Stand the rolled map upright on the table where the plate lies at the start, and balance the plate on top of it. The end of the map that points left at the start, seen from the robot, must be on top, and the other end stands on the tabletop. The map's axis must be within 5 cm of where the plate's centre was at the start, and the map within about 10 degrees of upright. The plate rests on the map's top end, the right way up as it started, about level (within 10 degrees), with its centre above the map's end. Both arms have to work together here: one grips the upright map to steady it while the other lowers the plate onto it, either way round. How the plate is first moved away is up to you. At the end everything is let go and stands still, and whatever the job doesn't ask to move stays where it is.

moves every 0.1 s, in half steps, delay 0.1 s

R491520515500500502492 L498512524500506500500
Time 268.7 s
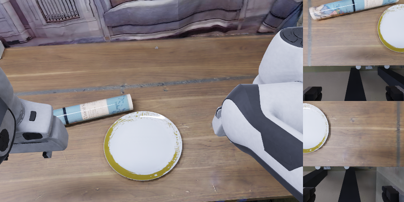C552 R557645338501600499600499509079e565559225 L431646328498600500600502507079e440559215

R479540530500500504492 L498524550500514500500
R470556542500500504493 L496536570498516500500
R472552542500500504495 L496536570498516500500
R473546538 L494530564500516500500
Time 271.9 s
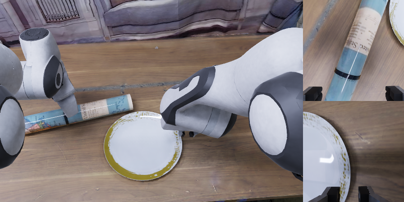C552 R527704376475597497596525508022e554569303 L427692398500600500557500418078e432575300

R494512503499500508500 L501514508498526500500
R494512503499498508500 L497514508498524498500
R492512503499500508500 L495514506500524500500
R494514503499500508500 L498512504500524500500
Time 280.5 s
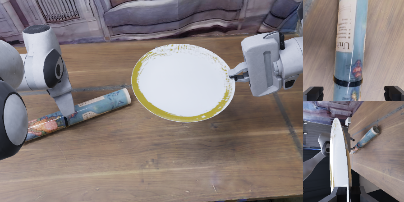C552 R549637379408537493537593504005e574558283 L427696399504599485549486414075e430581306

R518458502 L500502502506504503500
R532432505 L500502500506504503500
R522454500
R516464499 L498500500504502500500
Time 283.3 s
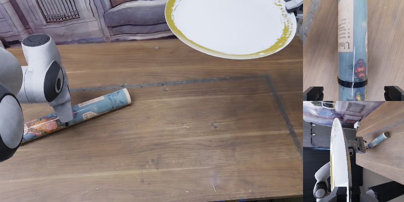C552 R568591381408537492537593504005e574557277 L426698398500600499543499410075e430578303

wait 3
L502520504
L503540506500502500500
L503554506
L502546504
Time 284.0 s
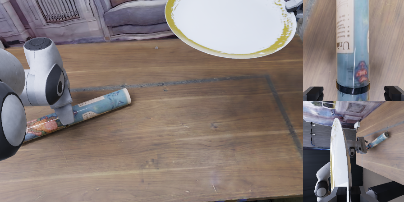C552 R568591381408537492537593504005e574557277 L426703399500600499542499409075e430580305

L498528502
L500522502
L500522500
L502522502
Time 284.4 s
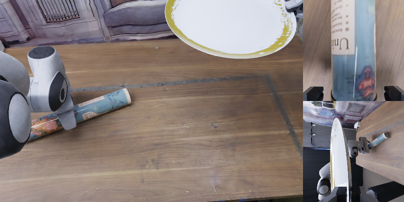C552 R568591381408537492537593504005e574557277 L426709399500600499542499409075e429584308

L500514502
L500512502
L500514500
L500514500
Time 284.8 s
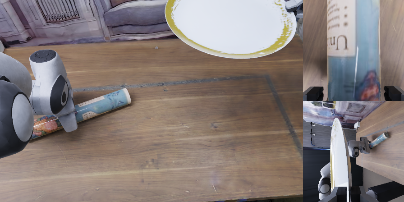C552 R568591381408537492537593504005e574557277 L426713399500600499542499409075e429586310

L500512502
L500506502
L500504502500500502460
L502502500500500502460
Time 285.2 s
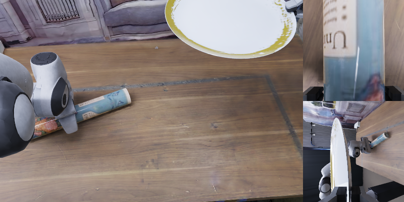C552 R568591381408537492537593504005e574557277 L426714399500600499542499409068e429587311

L502502500500500500460
L500502500500500500460
L500500500502500500460
L500500500500500500460
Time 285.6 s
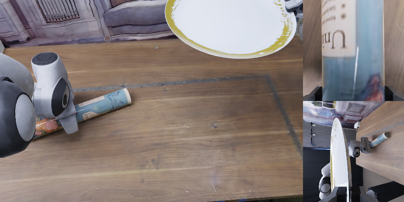C552 R568591381408537492537593504005e574557277 L426715399500600499542499409059e429587311

hold
hold
hold
hold
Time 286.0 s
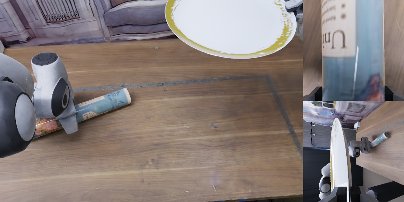C552 R568591381408537492537593504005e574557277 L426715399500600499542499409059e429587310

L502472500498498500490
L502444500494494499490
L512420495484484497490
L521420490474476496490
L531442489472474496490
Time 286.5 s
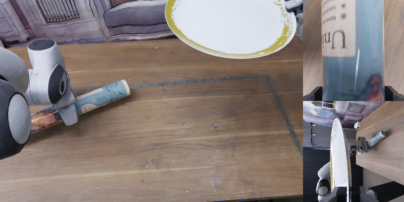C552 R568591381408537492537593504005e574557277 L427703398501600491549492413059e430583307

L537458489472474496490
L544470484472472496490
L546470484472472496490
L550470484472474496490
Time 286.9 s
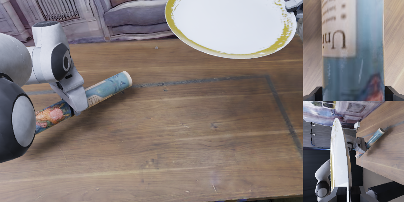C552 R568591381408537492537593504005e574557277 L435694395508595472565473429059e432582307

L552468481472474496490
L554466481472474496490
L558464481472474496490
L560464481472472496490
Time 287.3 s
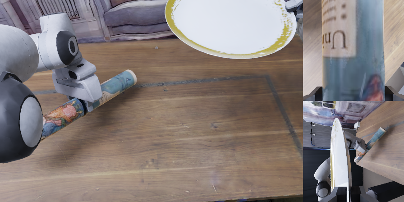C552 R568591381408537492537593504005e574557277 L446687390518587455576458450059e434583308

L560464479472472496490
L558462479472474496490
L558460481472474496490
L558462481472472496490
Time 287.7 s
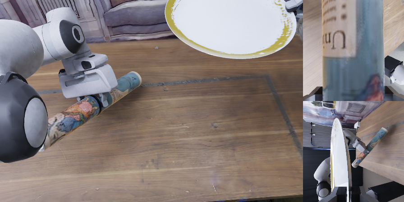C552 R568591381408537492537593504005e574557277 L459679385531576443582448477059e435585309

L556464479472472496490
L554462481474474496490
L554460483474474496490
L550458482472472496490
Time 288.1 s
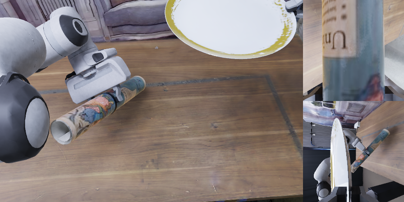C552 R568591381408537492537593504005e574557277 L471671381546562436583444505059e436585309

L548462482472472494490
L544464484472472494490
L544464484472472496490
L540466483472472496490
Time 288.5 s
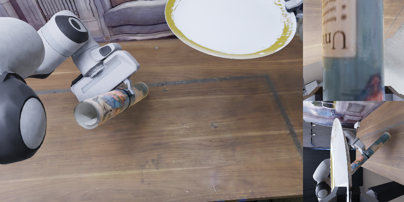C552 R568591381408537492537593504005e574557277 L480663378561547436577445533059e435583308

L535468485474472496490
L531474487472472496490
L529478491472472496490
L527486492472472496490
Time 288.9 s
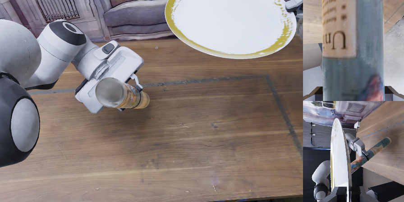C552 R568591381408537492537593504005e574557277 L488657375575532442566453558059e434580305

L523492492474472496490
L519496492474472496490
L517498493472472496490
L514502497472472496490
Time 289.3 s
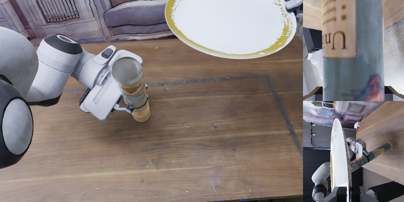C552 R568591381408537492537593504005e574557277 L492655374586518453551465579059e434577302

L512506497472472496490
L510508497472472498490
L506508499474472498490
L504508500474472496490
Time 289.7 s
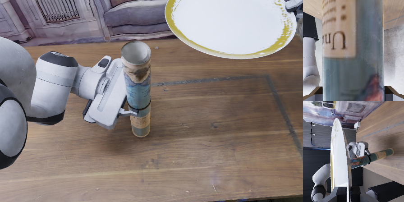C552 R568591381408537492537593504005e574557277 L494657373595508468532482593059e433575300

L504508500472472496490
L504508500478476496490
L504502500484482499490
L502498500490492499490
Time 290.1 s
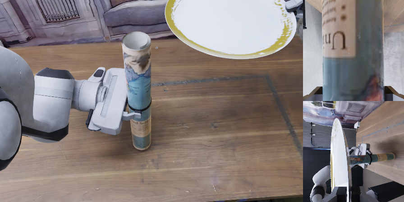C552 R568591381408537492537593504005e574557277 L494659374599501485515498599059e432573298

hold
hold
hold
R470500495 L500506500
R440500493 L500512500
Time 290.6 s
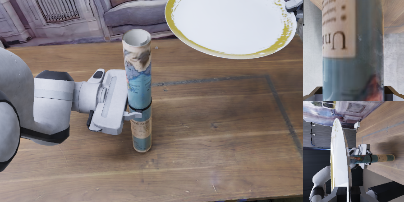C552 R567591381407537492537593504005e573557277 L494659374599500487513501599059e432573298

R446500495 L500512500
R452500496 L500508500
R452500496 L500506500
R430504494 L500508500
